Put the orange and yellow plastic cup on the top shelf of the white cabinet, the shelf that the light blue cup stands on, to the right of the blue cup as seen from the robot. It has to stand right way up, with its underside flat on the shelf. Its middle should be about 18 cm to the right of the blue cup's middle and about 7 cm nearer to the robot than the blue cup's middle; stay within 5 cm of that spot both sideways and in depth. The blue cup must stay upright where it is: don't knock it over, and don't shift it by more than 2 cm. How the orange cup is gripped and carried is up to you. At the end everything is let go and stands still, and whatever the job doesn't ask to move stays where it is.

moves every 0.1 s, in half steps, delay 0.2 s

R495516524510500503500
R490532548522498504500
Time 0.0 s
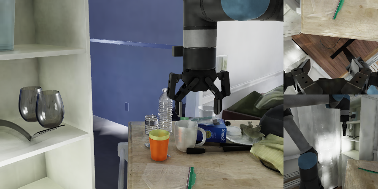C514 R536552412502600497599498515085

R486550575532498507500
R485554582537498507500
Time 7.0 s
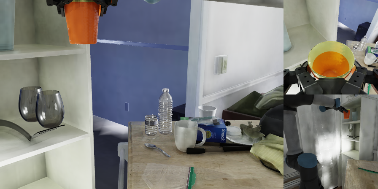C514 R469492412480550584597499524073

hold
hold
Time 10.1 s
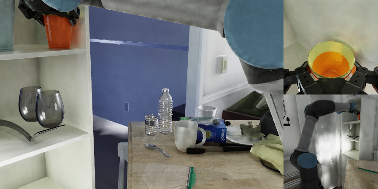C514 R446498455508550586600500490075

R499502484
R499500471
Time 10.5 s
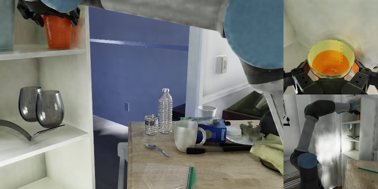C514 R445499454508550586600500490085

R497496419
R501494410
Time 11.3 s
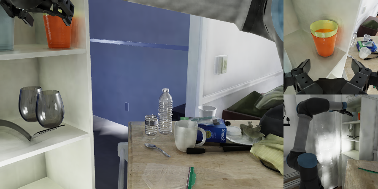C514 R448498427509550586600500490085

R501498498
hold
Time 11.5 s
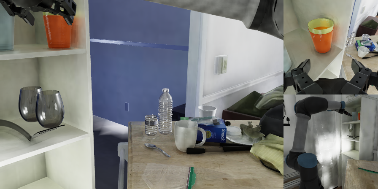C514 R450497423508550586600500490085

R501496498
hold
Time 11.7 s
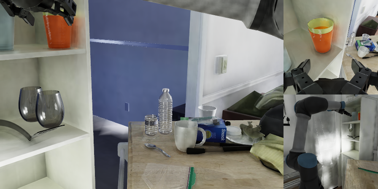C514 R450497423508550586600500490085

hold
hold
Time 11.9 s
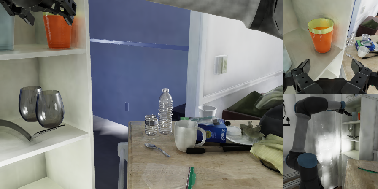C514 R450497423508550586600500490085

hold
hold
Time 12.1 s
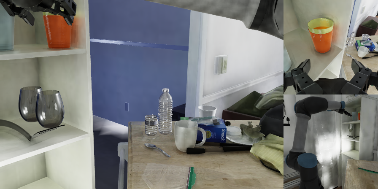C514 R450497423508550586600500490085

hold
hold
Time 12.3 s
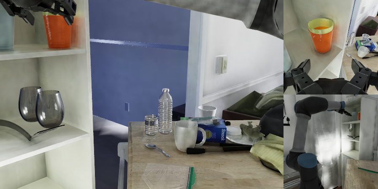C514 R450497423508550586600500490085

hold
hold
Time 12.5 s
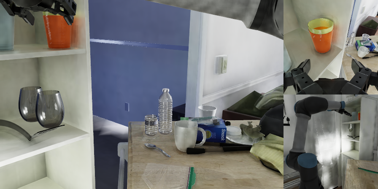C514 R450497423508550586600500490085

hold
hold
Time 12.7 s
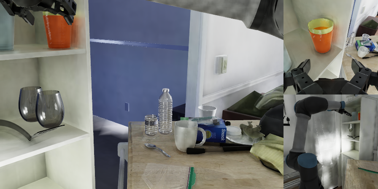C514 R450497423508550586600500490085

done
